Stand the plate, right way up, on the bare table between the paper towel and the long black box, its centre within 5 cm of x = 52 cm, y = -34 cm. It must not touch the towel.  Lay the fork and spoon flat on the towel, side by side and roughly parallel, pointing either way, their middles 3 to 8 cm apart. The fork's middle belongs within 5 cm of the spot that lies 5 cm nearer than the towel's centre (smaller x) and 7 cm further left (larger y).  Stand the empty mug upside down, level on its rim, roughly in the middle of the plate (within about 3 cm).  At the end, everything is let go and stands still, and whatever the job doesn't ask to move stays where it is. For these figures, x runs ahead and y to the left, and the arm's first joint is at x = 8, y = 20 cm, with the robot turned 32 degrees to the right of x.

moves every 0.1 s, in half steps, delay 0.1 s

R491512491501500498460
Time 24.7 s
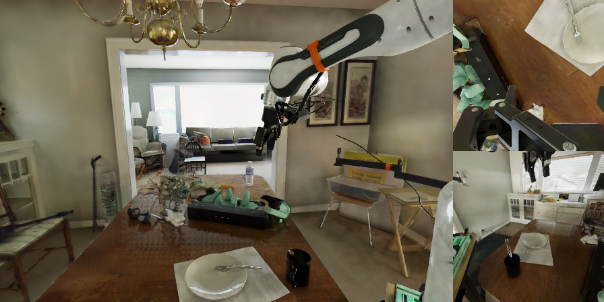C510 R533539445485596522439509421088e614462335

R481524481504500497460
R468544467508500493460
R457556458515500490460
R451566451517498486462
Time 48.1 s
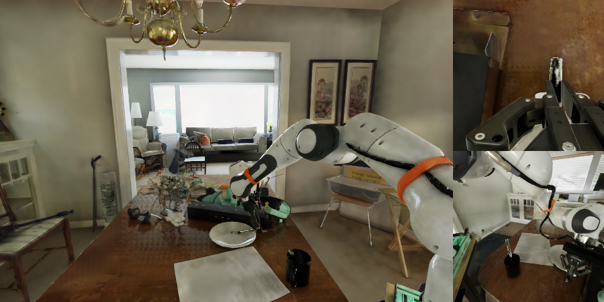C510 R539643494534594494483500402014e575524409

R498504499500500500486
R499504497500500500486
R499504497
R499504497
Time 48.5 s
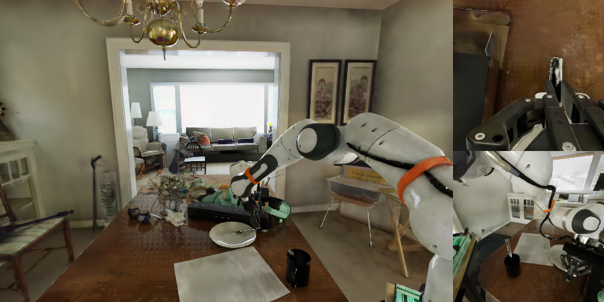C510 R539644494534594494482500402014e576524409

R499504497
R499504497
R498492492
R497480489
R495460472
R495438459
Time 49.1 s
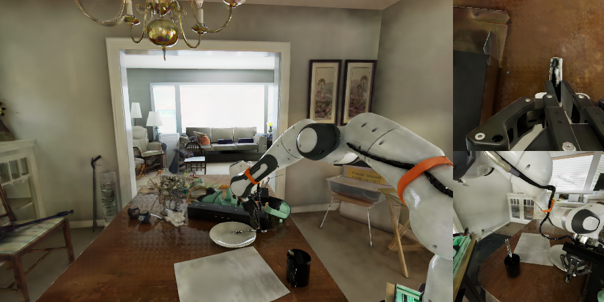C510 R538643493533594494482500402014e576524409

R496438452500496500490
R500440457
R506448464500496500490
R512456470500496500490
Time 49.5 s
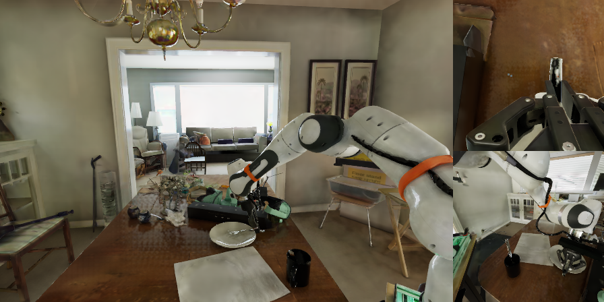C510 R536640488533594494484499401014e576518408

R512464474
R511466479501496498490
R509466480
R509466484503498499490
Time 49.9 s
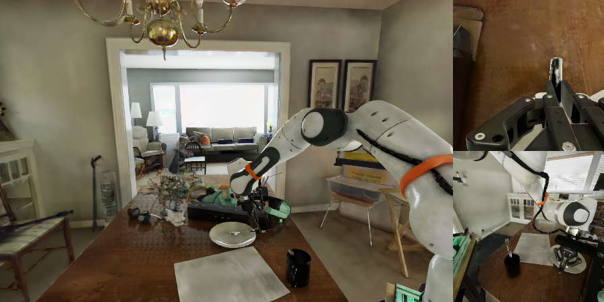C510 R535639484532594494486498401014e577514406

R509466491
R511466497
R512468499
R512468504
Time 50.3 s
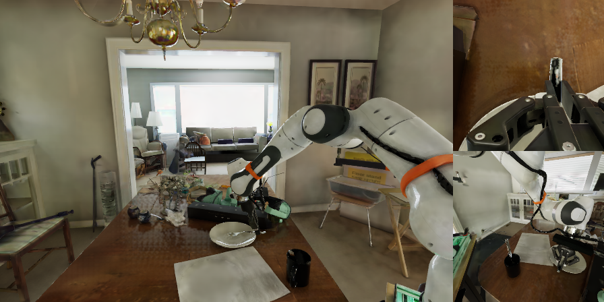C510 R535638481532595494487498401014e577511405

R512470504
R511470506
R511472506
R510480503
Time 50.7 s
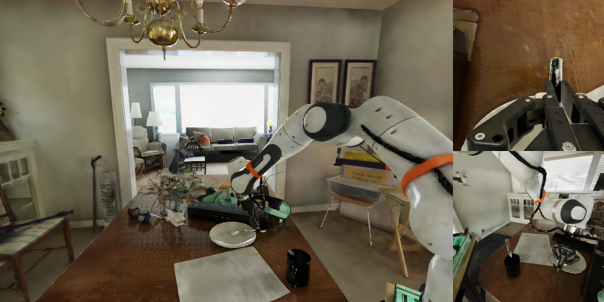C510 R536636482532595495487499401014e577510405

R507490499
R505498498
R504504497
R502504501
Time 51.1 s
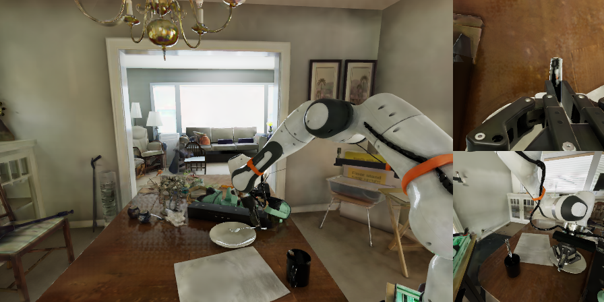C510 R536634482532595495487500401014e578508404

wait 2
R496502503
R496502503
R496502503
R496502503
R496502503
R496502503
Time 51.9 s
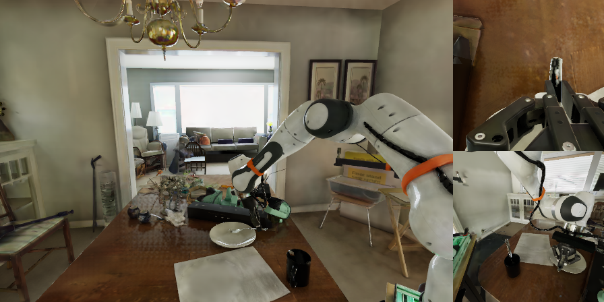C510 R537634482533594495487500401014e578508404

R498502504
R498502504
hold
hold
hold
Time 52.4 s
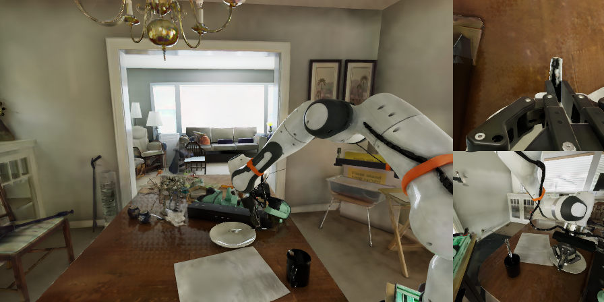C510 R537634482533594496487500401014e578508404

hold
hold
hold
hold
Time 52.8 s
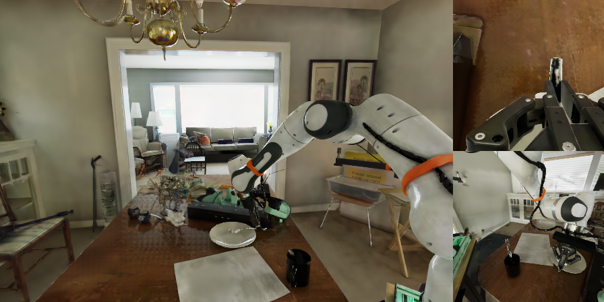C510 R537634482533594496487500401014e577509404

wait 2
R496498482499496502490
R492496464498492504490
R488496434498486504490
R485496410499482506490
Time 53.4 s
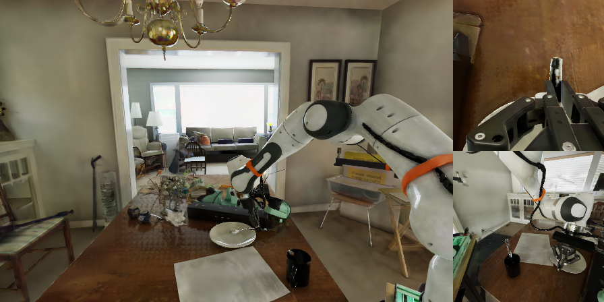C510 R535635480533594495488499401014e577508403

R486490399501480507490
R490484392502478508490
R495480388502478508490
R497480384504478509490
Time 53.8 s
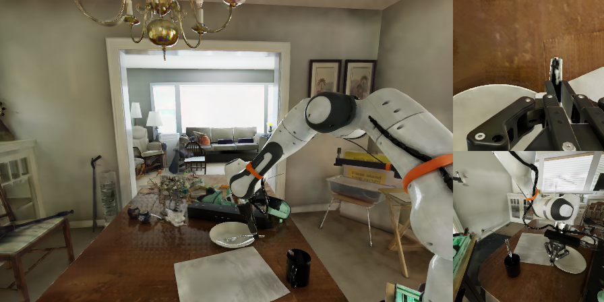C510 R531636469531595496496497400014e577503401

R505480412505482507490
R505482412505482507490
R502482408505482507490
R497484396504482509490
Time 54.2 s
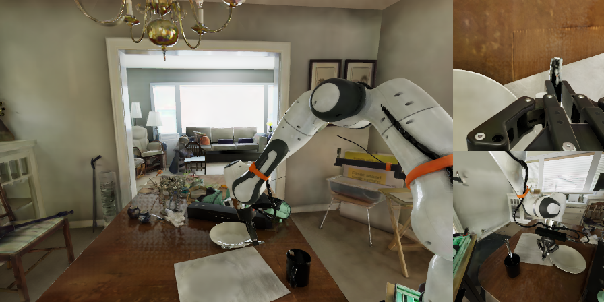C510 R529636457529596498505496400014e577496396

R500484416505486507490
R497484412505486507490
R497484410505484507490
R494488397504482509490
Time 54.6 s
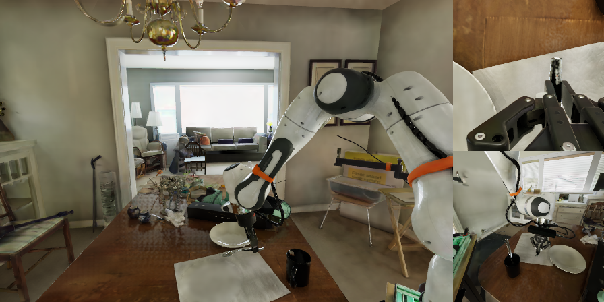C510 R527636446527596500512496401014e577491392

R499486418505486507490
R499488413505486507490
R498490410504486509490
R495492400506482510490
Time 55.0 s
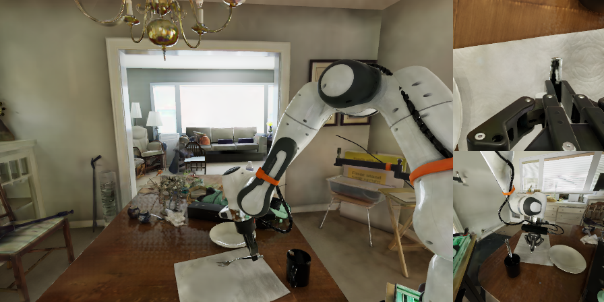C510 R525637435525597501520496402014e577488388

R499492418504486509490
R500498416504486509490
R498504415504486509490
R498508419504486509490
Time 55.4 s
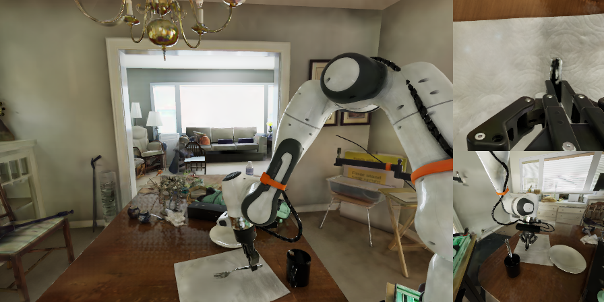C510 R523638424522597503528497404014e576486385

R501520428504490509490
R502530442505494507490
R505534462503496506490
R504536475502498505490
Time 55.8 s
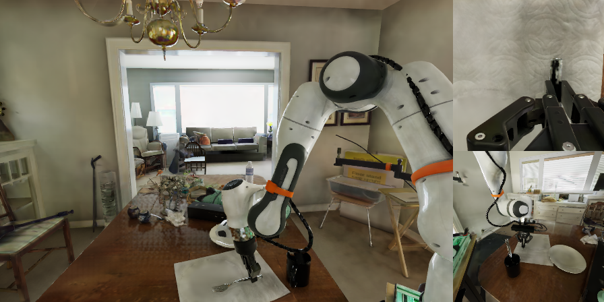C510 R522642415521598505533498406014e574486384

R502532483501500507490
R502528488501500507490
R499518490502500505490
R496510491502500505490
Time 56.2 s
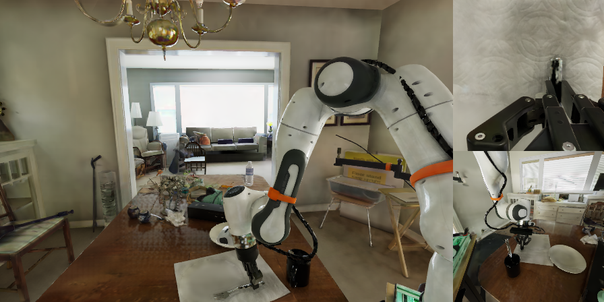C510 R523647414521598505533498406014e572488385

R493504492502500505517
R491502491503500506517
R493502492503500506517
R493502492502500505508
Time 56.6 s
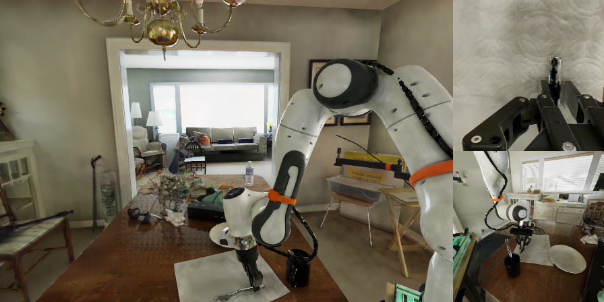C510 R523647414521598506533498406027e572488385

R499502490
R503500490
R505500491
R506498494
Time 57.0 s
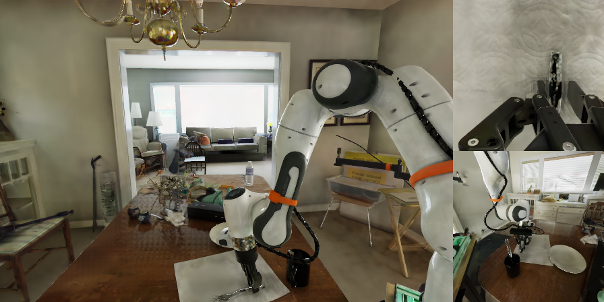C510 R522648413519598506533499406031e571489385

R504496497
R502496501
R501494503
R501478503
R501460503
R507426508498498504508
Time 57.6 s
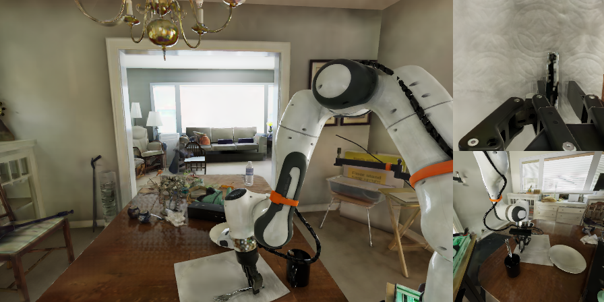C510 R522648413518598506533500406031e572488385

R514398512493494508508
R531382526485484515506
R546378541480474521500
R556382548475468525500
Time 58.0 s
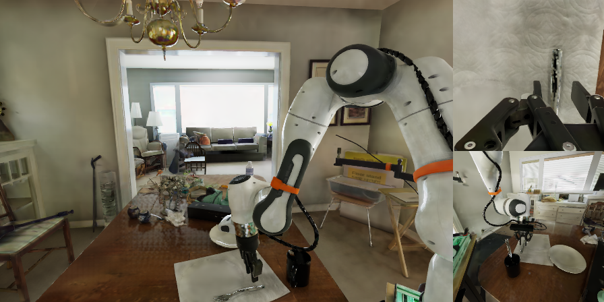C510 R521636416512599503536499407039e579481381

R557388549473466529500
R556392544472464530500
R553394540472462530500
R554396531472462530500
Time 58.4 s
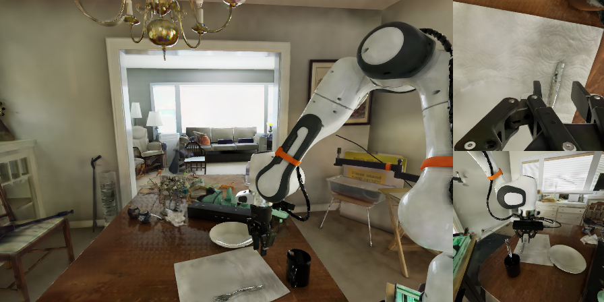C510 R529620426497600492549495413039e593473376

R553396529471462532500
R560400519470460534500
R564402512471460537500
R567420493473462538500
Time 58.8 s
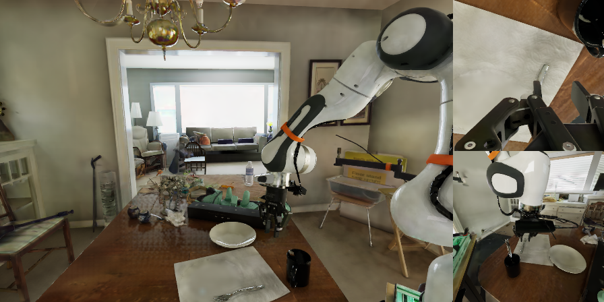C510 R541608431486596478564492423039e601469370

R569436478473464538500
R550452470478470532500
R542466464478472532500
R536474463481476531500
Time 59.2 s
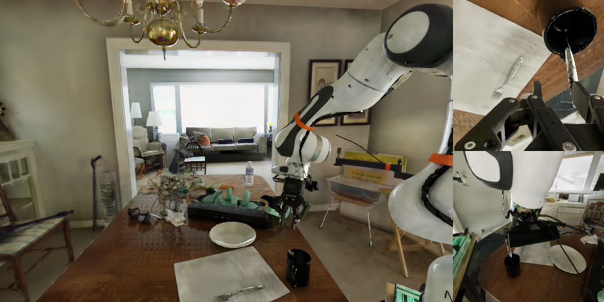C510 R555602429477590463576493436039e604468366

R532478463482478529500
R525480470486482526500
R507490470488484523500
R490498472489488521500
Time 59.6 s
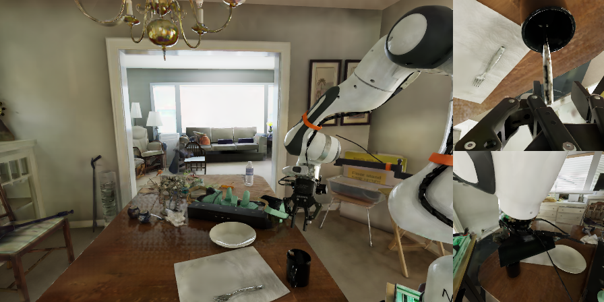C510 R562601425474586456581494442039e606468366

R480502473490490519500
R477504476490492518500
R476502480492492519500
R476502485493492517500
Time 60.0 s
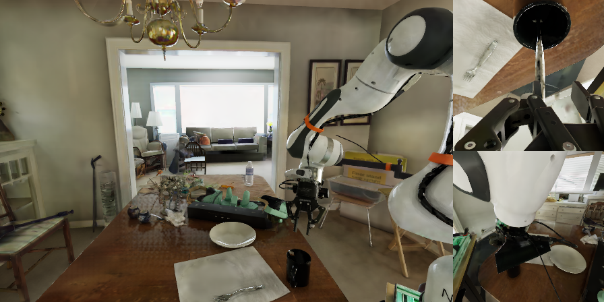C510 R562603421473583452583495445039e607468368

R477504488493494517500
R477504488493494517500
R479500493496494516500
R480496496497496514500
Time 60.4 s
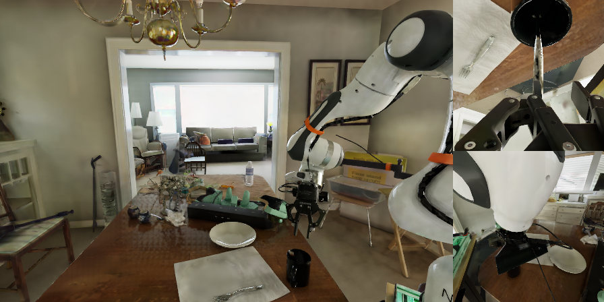C510 R562605419472582450584496446039e608469369

R479494500498496512500
R481492501498496512500
R481492501498496512500
R481492501498496512500
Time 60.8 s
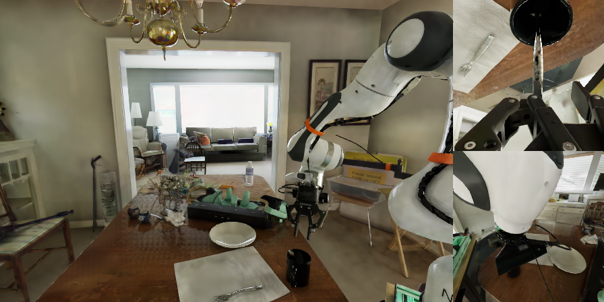C510 R562605419472582449585496447039e609469370

R480492503499498511500
R485492503498500508500
R488492505
R494492503
